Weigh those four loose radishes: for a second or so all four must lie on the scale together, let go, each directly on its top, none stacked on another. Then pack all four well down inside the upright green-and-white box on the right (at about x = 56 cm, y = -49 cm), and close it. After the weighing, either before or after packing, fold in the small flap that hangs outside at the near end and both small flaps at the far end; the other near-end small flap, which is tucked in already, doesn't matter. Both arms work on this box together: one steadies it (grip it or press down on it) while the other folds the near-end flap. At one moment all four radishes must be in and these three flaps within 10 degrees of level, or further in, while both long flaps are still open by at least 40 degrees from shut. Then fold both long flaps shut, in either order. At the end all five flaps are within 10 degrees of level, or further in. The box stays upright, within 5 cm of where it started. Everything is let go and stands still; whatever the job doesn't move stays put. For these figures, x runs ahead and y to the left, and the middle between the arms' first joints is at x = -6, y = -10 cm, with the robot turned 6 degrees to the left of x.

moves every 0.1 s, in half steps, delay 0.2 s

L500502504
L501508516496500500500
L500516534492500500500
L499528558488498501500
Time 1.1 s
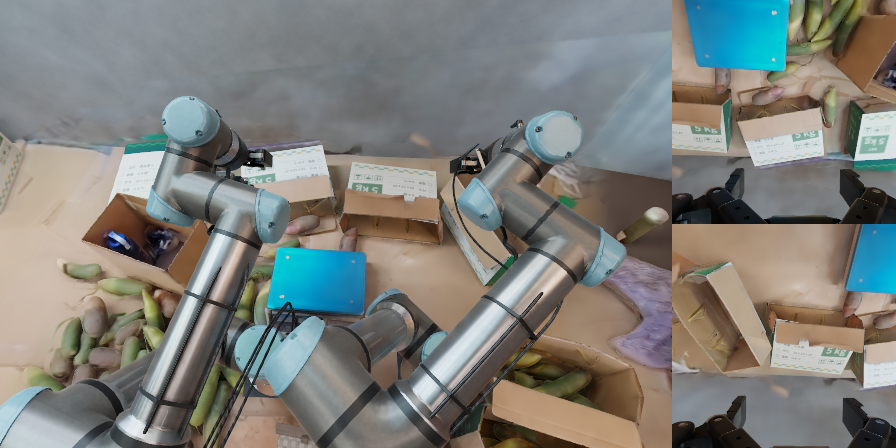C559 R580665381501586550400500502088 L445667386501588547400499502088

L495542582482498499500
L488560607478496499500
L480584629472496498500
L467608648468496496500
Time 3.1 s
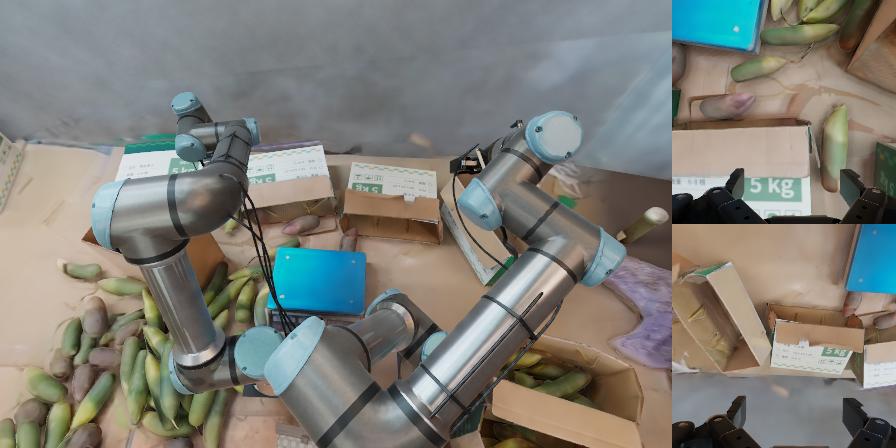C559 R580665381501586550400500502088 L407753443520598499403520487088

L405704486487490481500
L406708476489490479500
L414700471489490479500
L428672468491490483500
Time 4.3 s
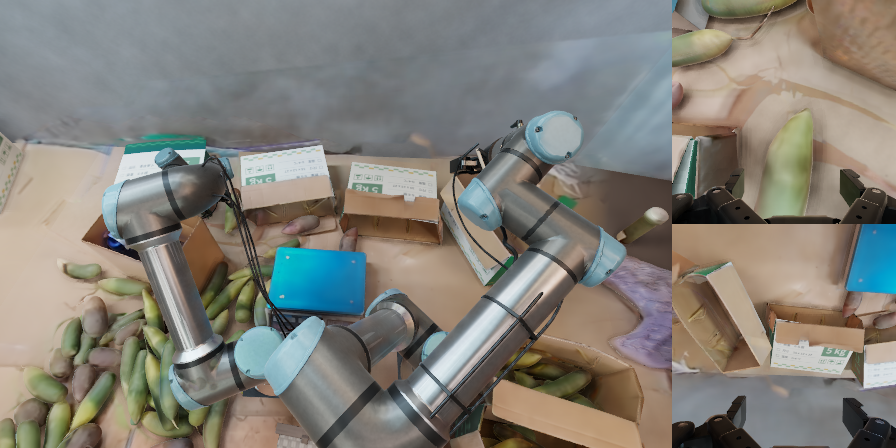C559 R580665381501586550400500502088 L386800438536593492409534477088

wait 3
L504510502
L506522504502500502500
L508532506504500504500
L510538507506500504500
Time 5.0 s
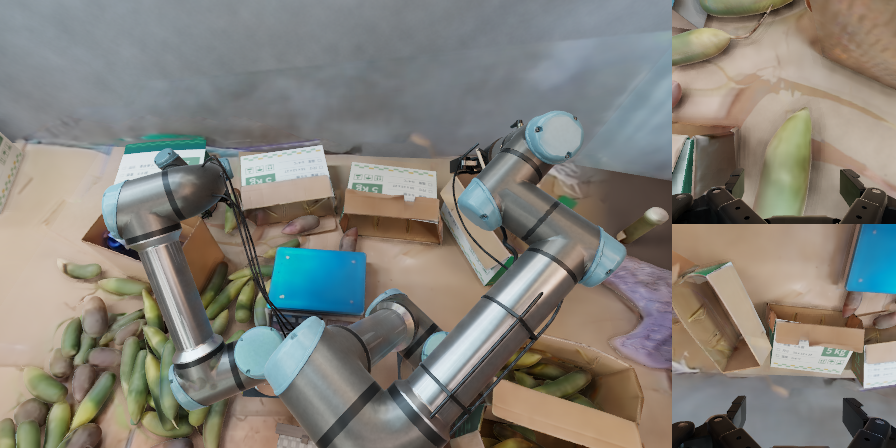C559 R580665381501586550400500502088 L386801439536593492409534477088

L510536503
L510534501
L512530499
L512530497
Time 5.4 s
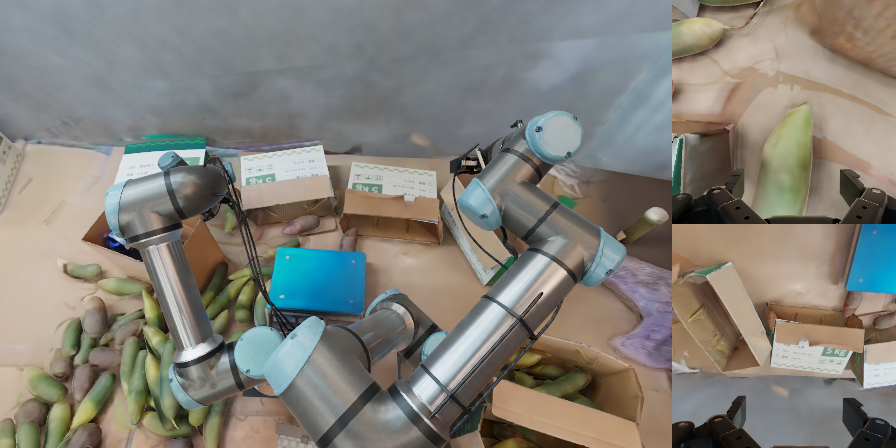C559 R580665381501586550400500502088 L387805440535594495408533478088

L512528497
L512528497
L512528497
L512528497
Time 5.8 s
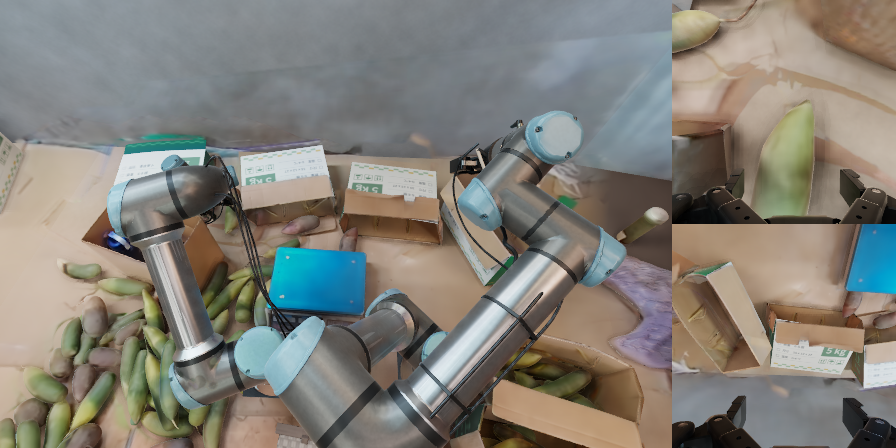C559 R580665381501586550400500502088 L388808440534594495408533478088

L512528497
L512528497
L512528497
L512526497
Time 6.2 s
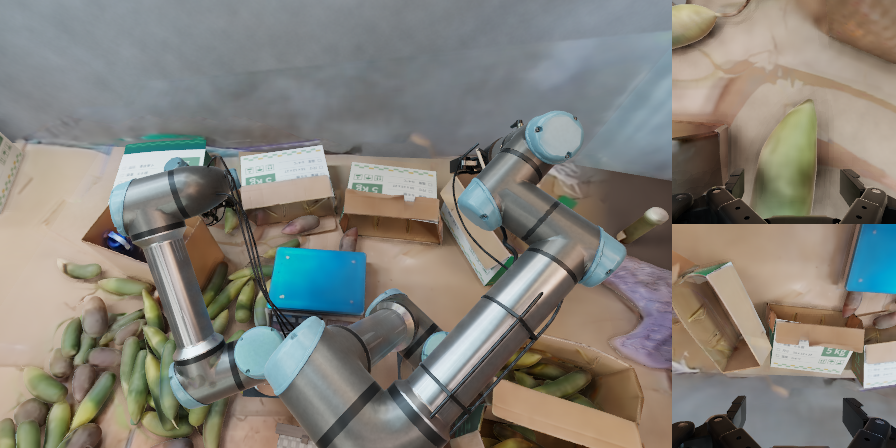C559 R580665381501586550400500502088 L389812439534594495408533478088

L512526497
L512526497
L508522496
L506518494
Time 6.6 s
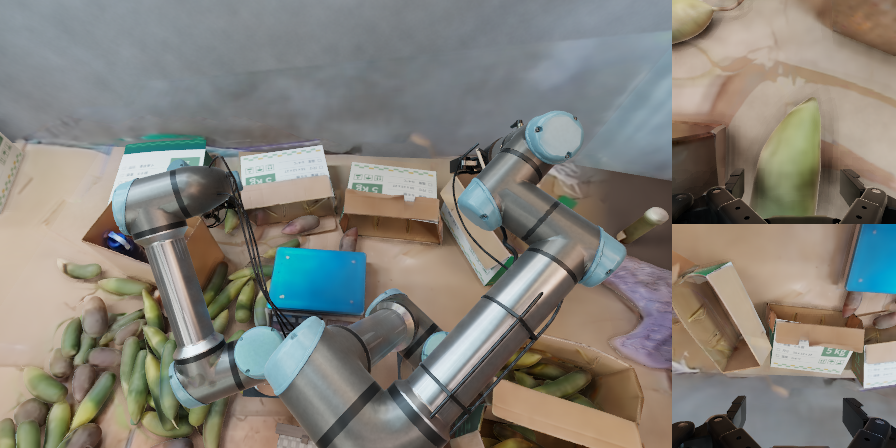C559 R580665381501586550400500502088 L390814440534594495408533479088

L504514492498500500460
L501512490498500500460
L501512490498498500460
L501512488
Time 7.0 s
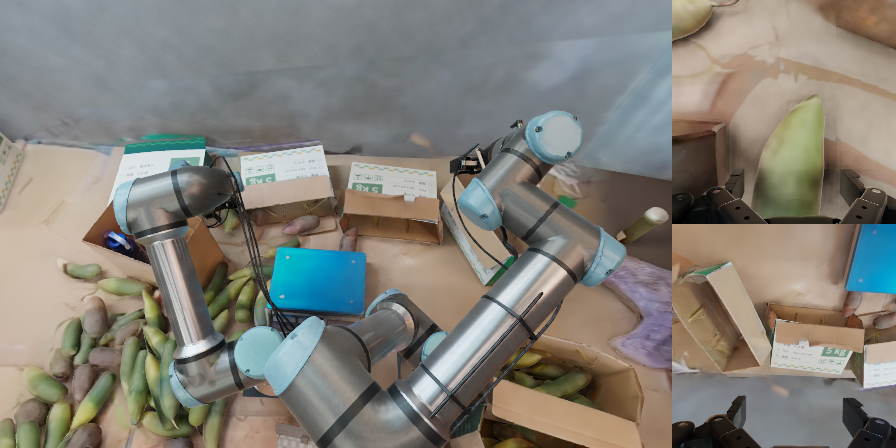C559 R580665381501586550400500502088 L391815440534594496408533479088

L500504494498500500460
L497502490498500502460
L503498484496500502460
L503498484496500502460
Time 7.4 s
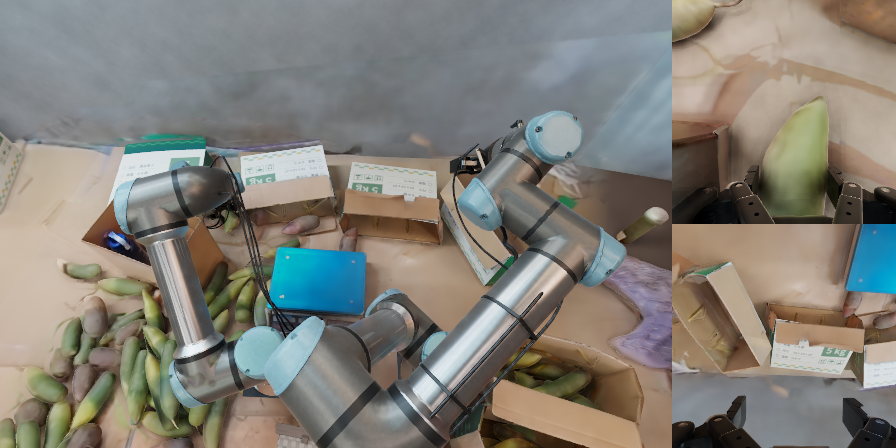C559 R580665381501586550400500502088 L392815440535594496408533479064

L503498486498500500460
L503498490
L502500494
L502500496
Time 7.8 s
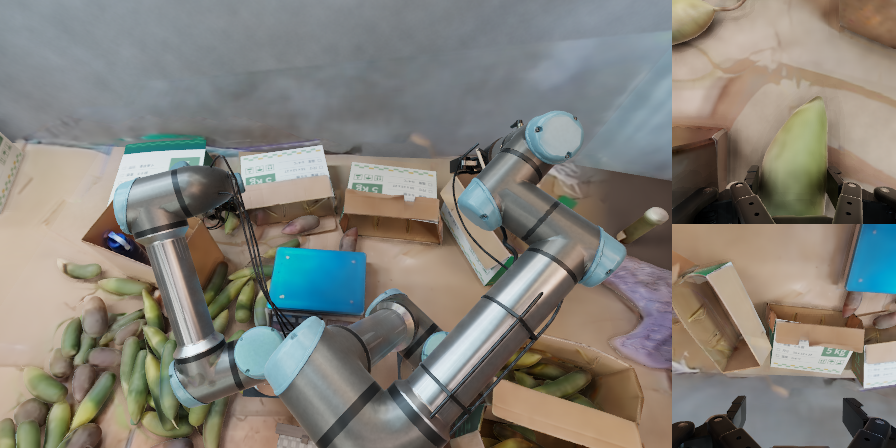C559 R580665381501586550400500502088 L392815439534594495408533478064

hold
L502456498
L502410498
L500368500
L500338502500500500460
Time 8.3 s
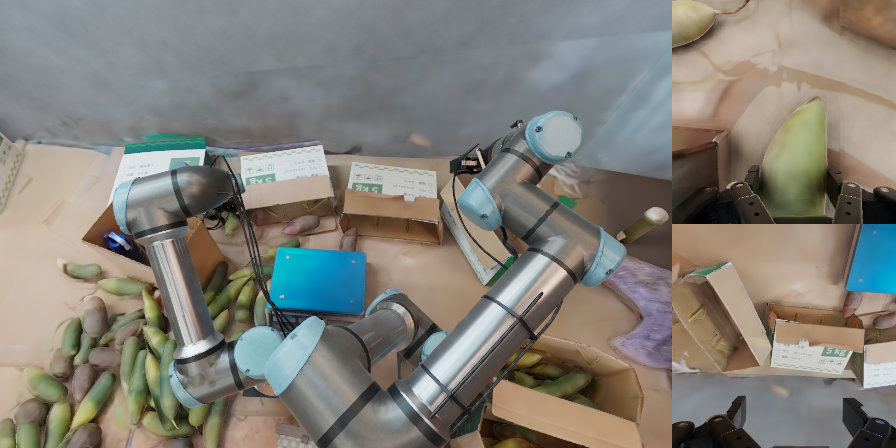C559 R580665381501586550400500502088 L392813438535594495408533478062

L500324500500500500460
L500320498500500500460
L509320487500500500460
L500500500500500500460
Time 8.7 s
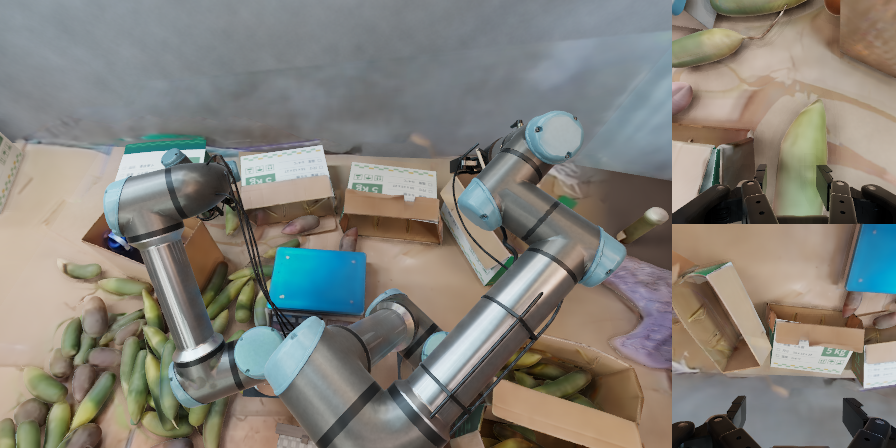C559 R580665381501586550400500502088 L392793438535594495408533478045

L500500500500500500472
L500532500500500500483
L500520500500500500488
L500508500500500500493
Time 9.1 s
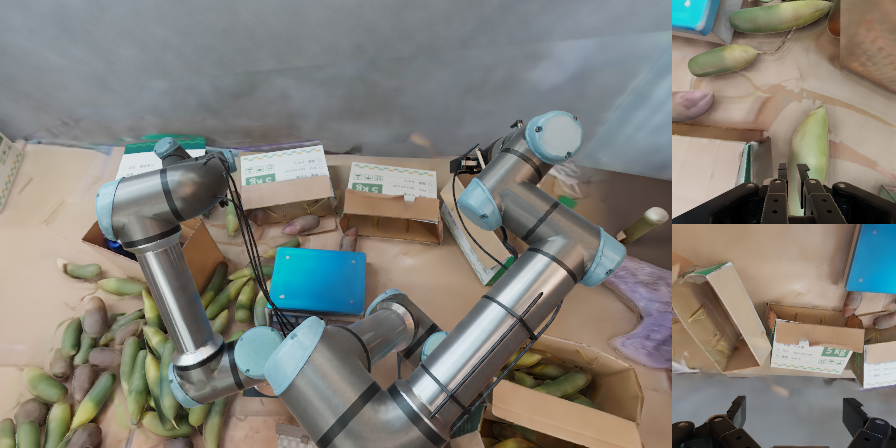C559 R580665381501586550400500502088 L392787438535594495408533478007

L500504500
hold
hold
hold
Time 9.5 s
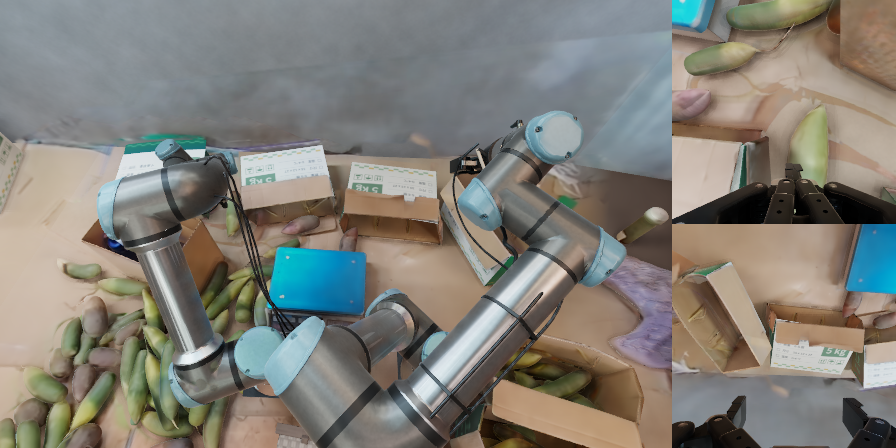C559 R580665381501586550400500502088 L392788438535594495408533478000

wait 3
L498510494498504498540
L493520490494508496540
L491528485492510494540
L491534483492512494540
L491534483492512494540
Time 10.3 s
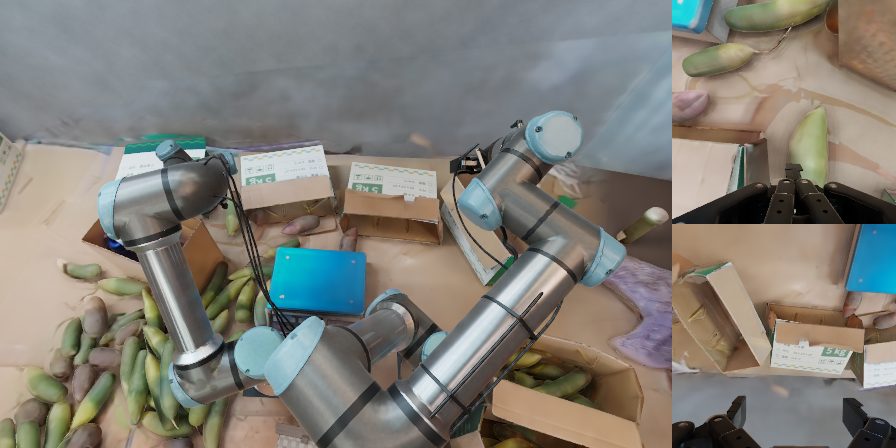C559 R580665381501586550400500502088 L392790437536593493408534480010

L491532483492512494540
L491528485494510496534
L491526487494510496534
L493524486494508496529
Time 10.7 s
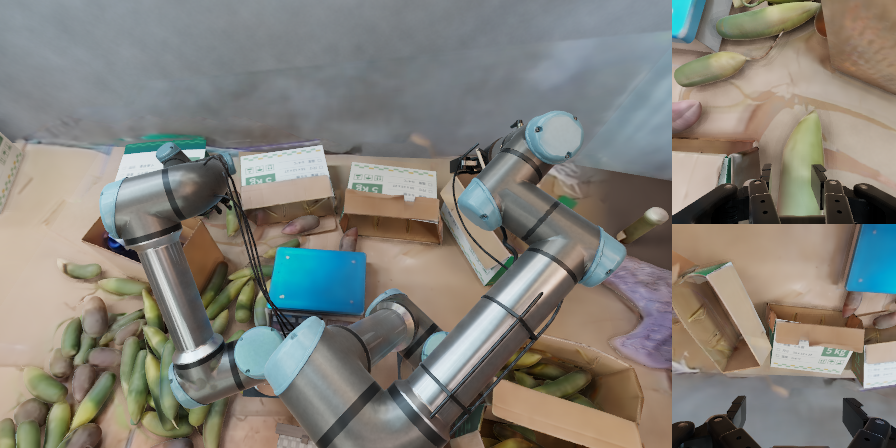C559 R580665381501586550400500502088 L391794435537592488408535483045

L493522488494508496516
L493520488496508496500
L493518490496506498500
L495516490496506498500
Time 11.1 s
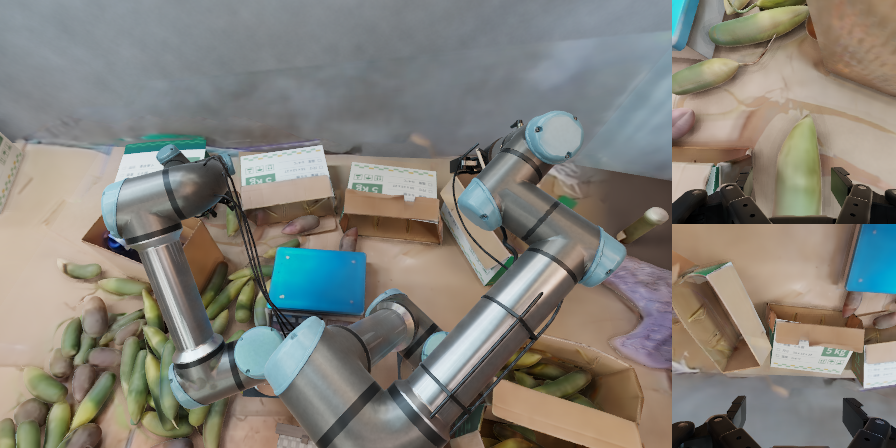C559 R580665381501586550400500502088 L390796434538591484408536486075

L496514492496506498500
L496512492496504498500
L496512492
L496510494498504498500
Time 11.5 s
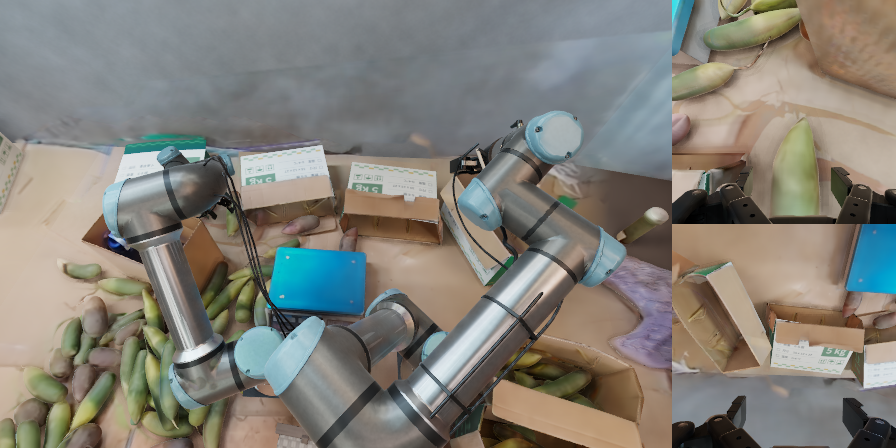C559 R580665381501586550400500502088 L390798433539590482408537487075

L496510494
L498508494498504498500
L498508494
L498508494
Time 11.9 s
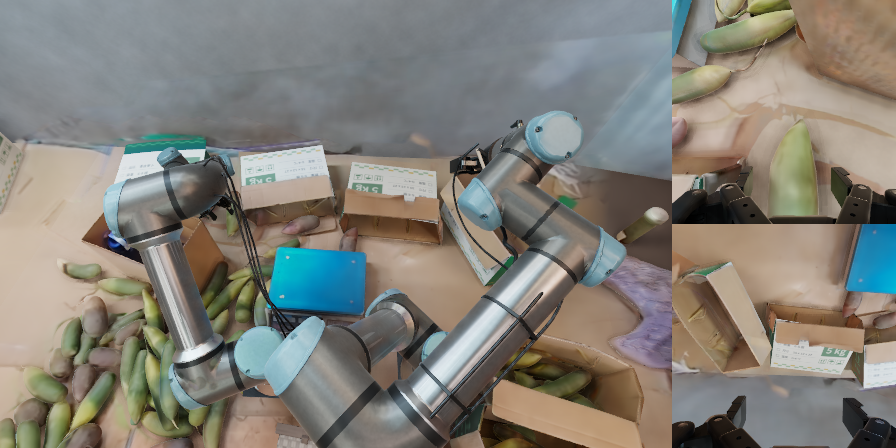C559 R580665381501586550400500502088 L389800432539590481408537488075

L498508496498502498500
L498508496
L498508496498504498500
L498506496
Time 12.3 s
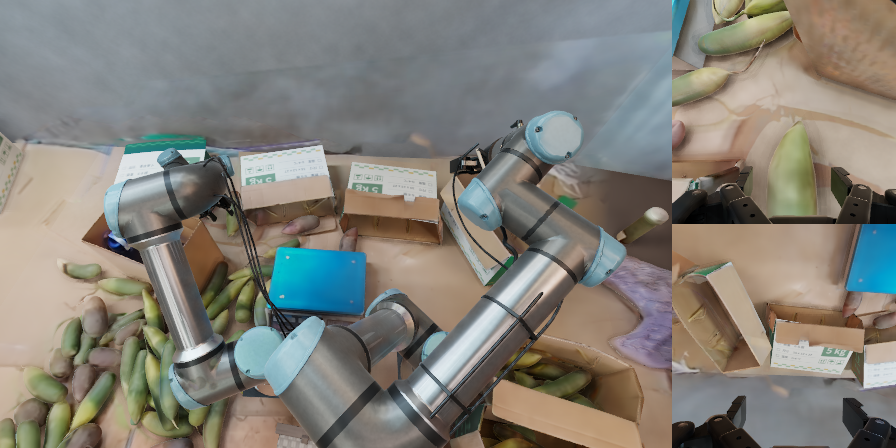C559 R580665381501586550400500502088 L389801432539590480408538489075

L498506496
L496506496498504500500
L496506496
L498506496
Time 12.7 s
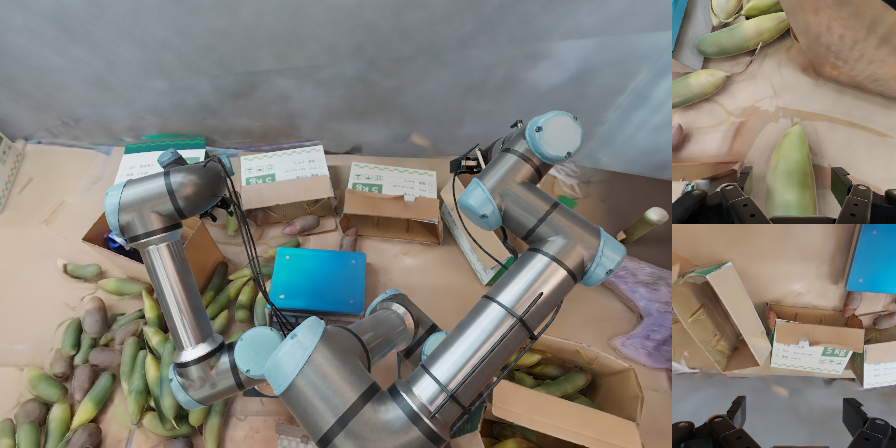C559 R580665381501586550400500502088 L389802431540589479408538490075

L498504496
hold
hold
hold
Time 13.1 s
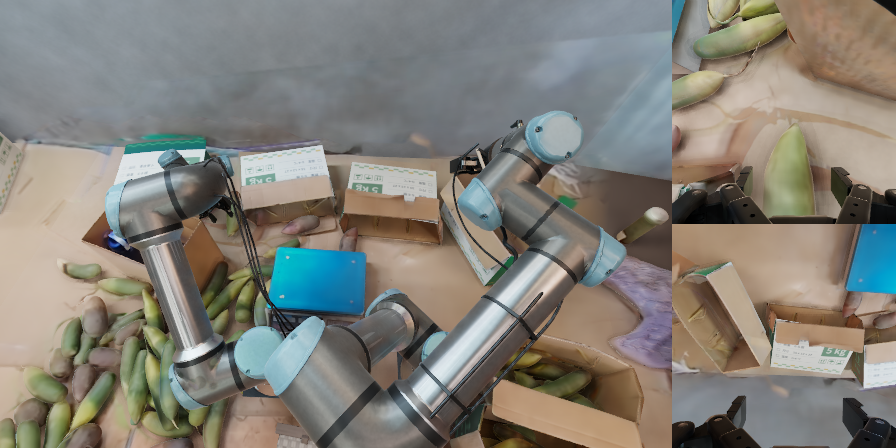C559 R580665381501586550400500502088 L388802431539589478408538491075

L504510494498496498500
L510520491498492498500
L513530487496490498500
L515532489498490498500
L515530489498494500500
L513528491
L514526493
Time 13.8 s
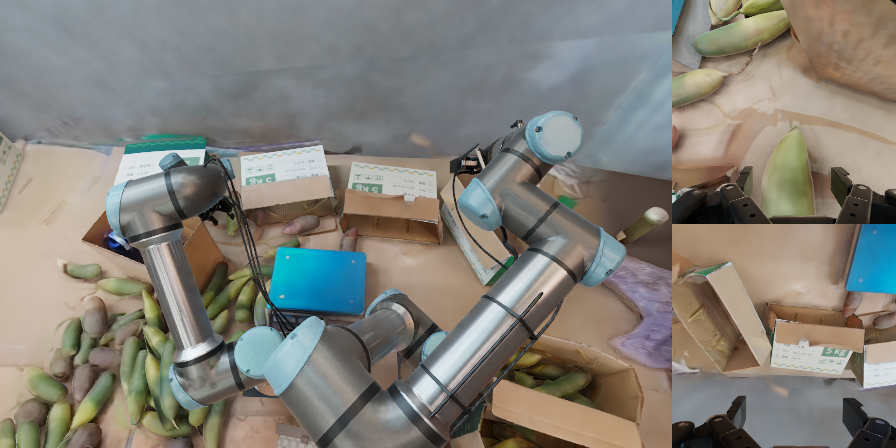C559 R580665381501586550400500502088 L390806429541589478409539487075

L514526495
L512526495
L512524495
L512524495
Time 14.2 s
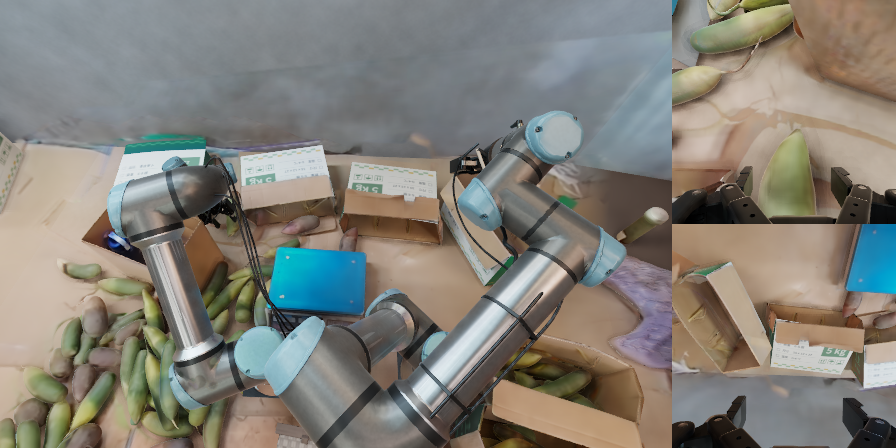C559 R580665381501586550400500502088 L391809428541589478409538486075

L514524495
L514524495
L514524495
L514524495
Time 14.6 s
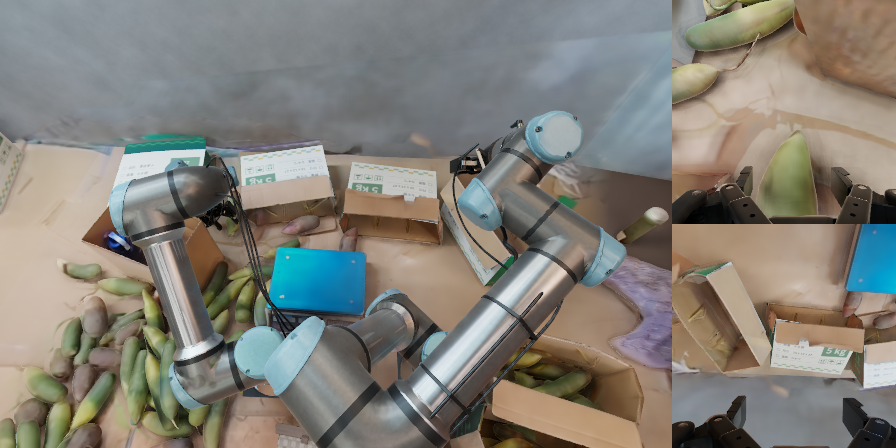C559 R580665381501586550400500502088 L392812428540589478409538486075

L510518497
L506512498
L504506500500498498460
L502502500500498498460
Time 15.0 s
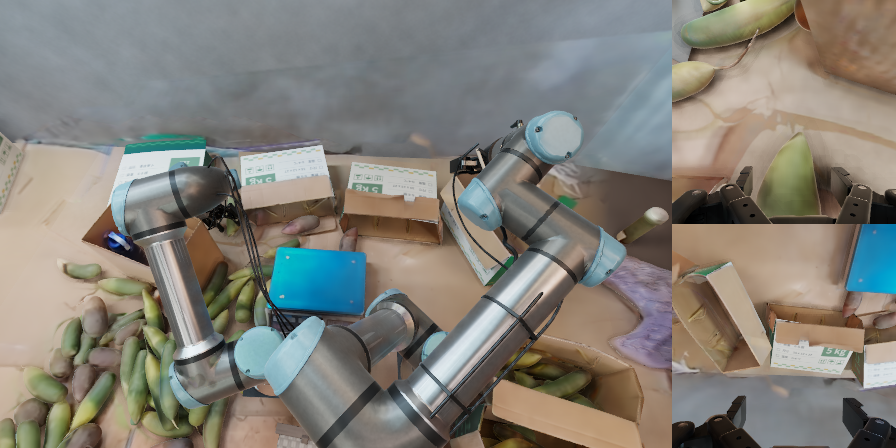C559 R580665381501586550400500502088 L394814427540589478409538486075

L502502500500498498460
hold
L500500502500500500460
L498496500500500502460
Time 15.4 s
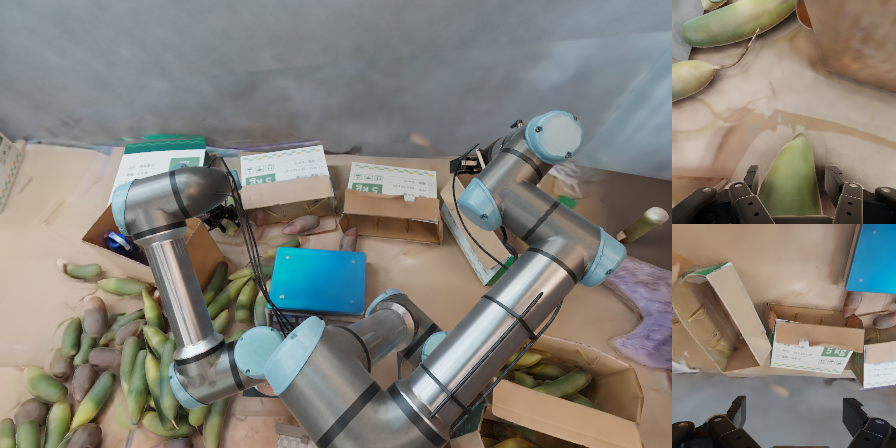C559 R580665381501586550400500502088 L394815427542588478409539485052

L498496500500500502460
L498496500500500502460
hold
hold
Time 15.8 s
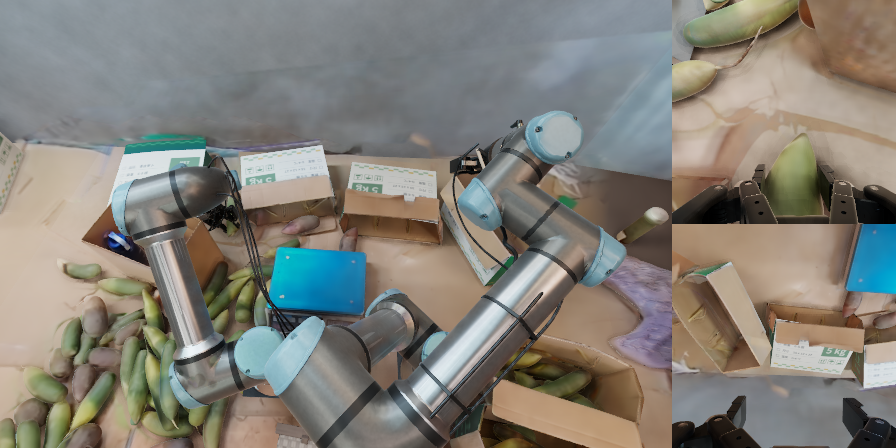C559 R580665381501586550400500502088 L394815427541588478409539485052

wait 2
L494494494500500504490
L489492489498498506490
L489492489
L487494487497496510490
L487494487495492514490
L485496485493490516490
L485496485491490517490
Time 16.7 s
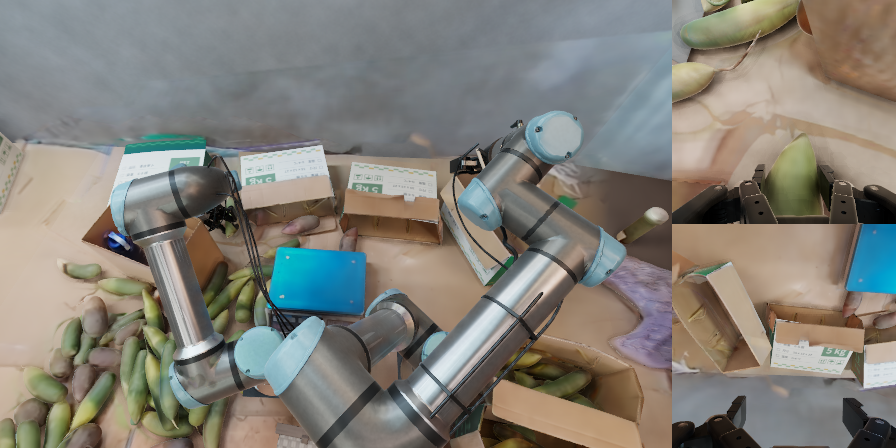C559 R580665381501586550400500502088 L393814425539589478408536483052

L485498487491490517490
L487498487491490517490
L487498487493492516490
L487498489493492514490
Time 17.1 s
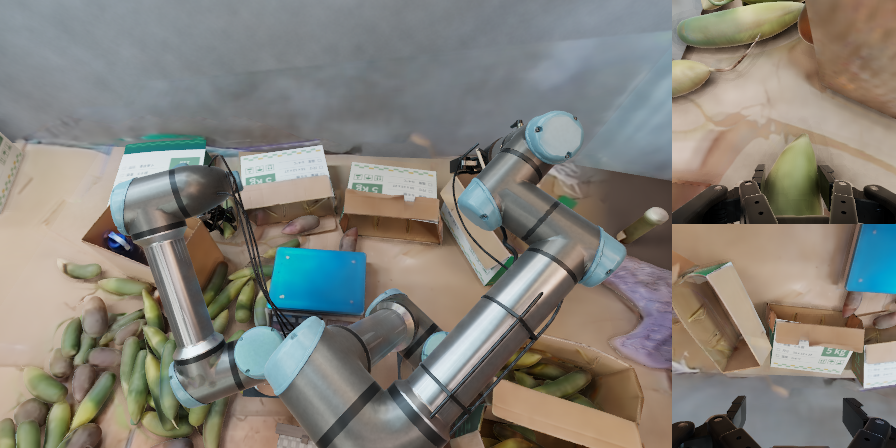C559 R580665381501586550400500502088 L392814424534591476407529478052

L487500489493494514490
L489500489495494512490
L489500489495494510490
L489500489495494510490
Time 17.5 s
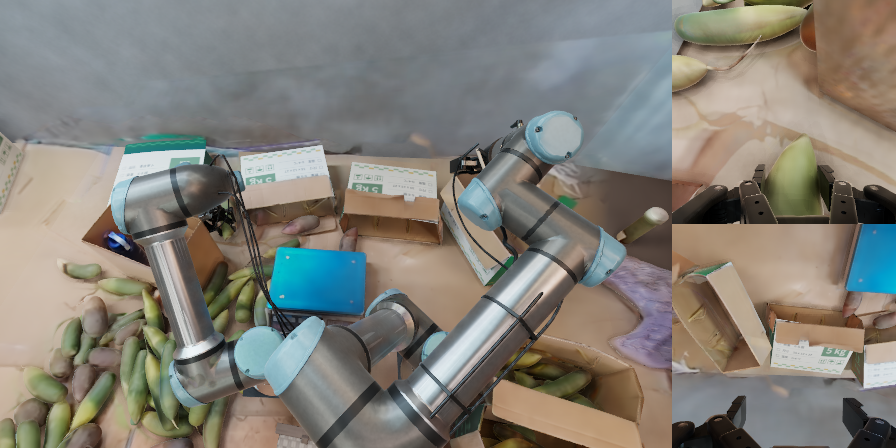C559 R580665381501586550400500502088 L391814422529592475406523475052

L491500490494496508490
L491500490496496508490
L491500490496496508490
L491500490496496508490
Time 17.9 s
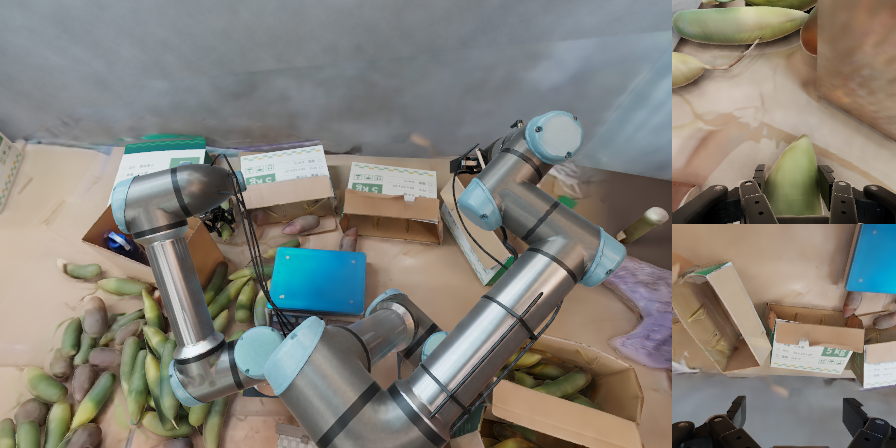C559 R580665381501586550400500502088 L390814422526593473406519472052

L492500492496496508490
L492500492496496508490
L492500492494496508490
L492500492495496510490
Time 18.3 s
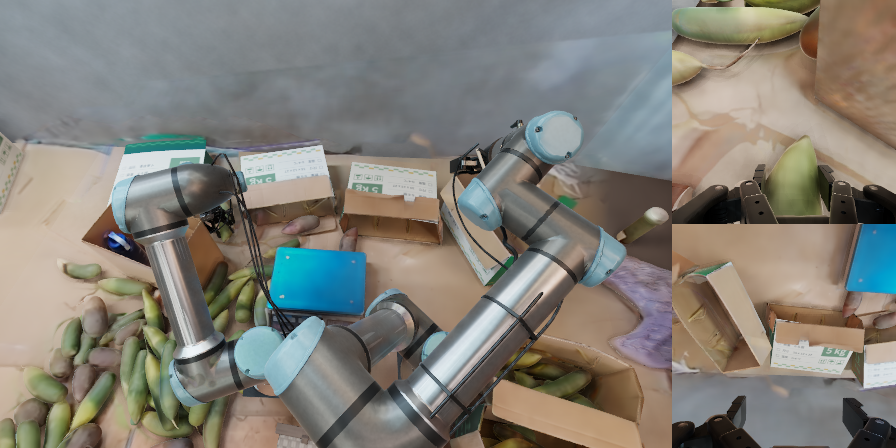C559 R580665381501586550400500502088 L389814421524593473406516470052

L491500490495496510490
L491500490496496508490
L492500492496498506537
L494500494498498504537
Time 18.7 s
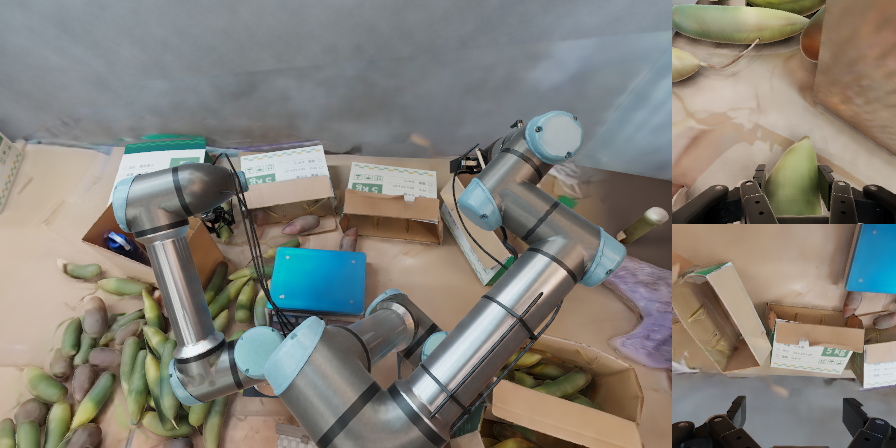C559 R580665381501586550400500502088 L388814420521593471406512468051

L496500496498500502537
L496500496498500502537
L498500496500500502536
L500500498500500500519
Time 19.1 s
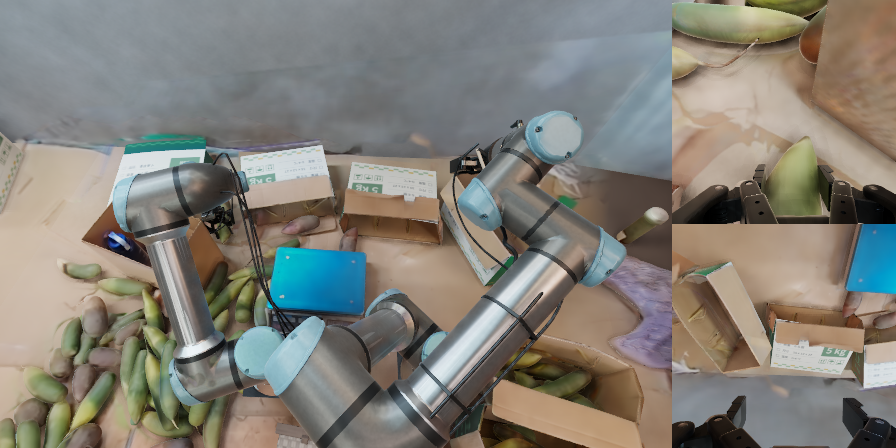C559 R580665381501586550400500502088 L388814419520594471406510468069

hold
hold
hold
hold
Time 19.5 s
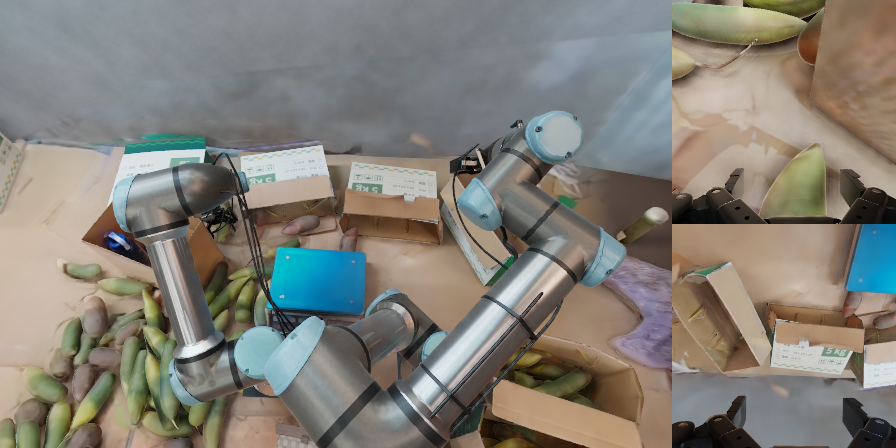C559 R580665381501586550400500502088 L388814419520594471406510468088

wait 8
L497502512504502504500
L491504525510502507500
L488506535515504511500
L486506541517506513500
L485506545519506515500
L485506547519506515500
L485506547519506517500
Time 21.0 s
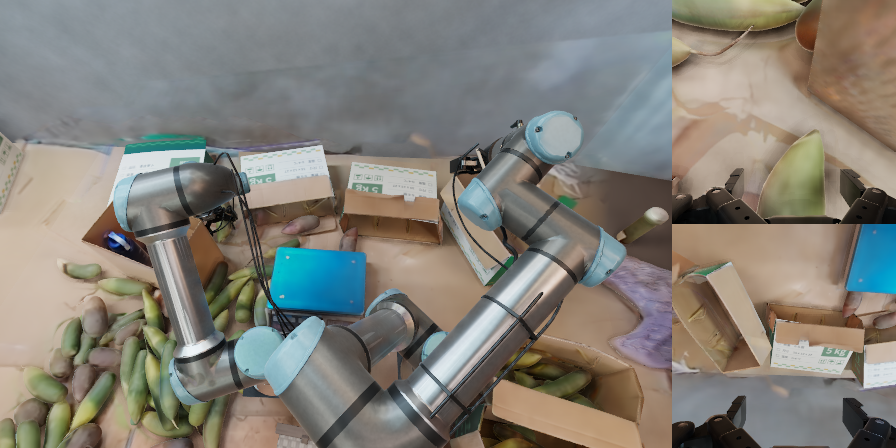C559 R580665381501586550400500502088 L386814423515596476405508470088

L485506549519506517500
L485508547519506517500
L485508547519506515500
L487508543515506513500
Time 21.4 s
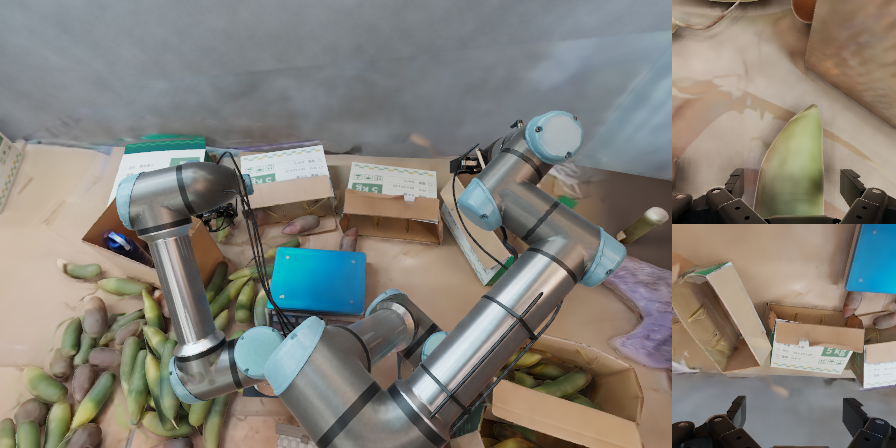C559 R580665381501586550400500502088 L384815429508598484404504473088

L488510537513504509500
L492508531506504506500
L492508527
L495506520
